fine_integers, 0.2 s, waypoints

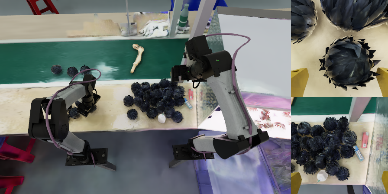R 273 -220 320, 49 1 -87, 0 -100 -1, 94. L 271 288 48, 7 21 -97, 89 -45 -4, 84. Camera -129 -18 865, 49 -2 -87, -5 -100 0
27305,-22024,31988,-30340,-13,-7855,9440,27101,28755,4818,-25452,-15553,-2567,8402

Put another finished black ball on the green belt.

27300,-22030,31996,-30342,-18,-7859,9440,28285,29405,1874,-25350,-15956,-2993,8042
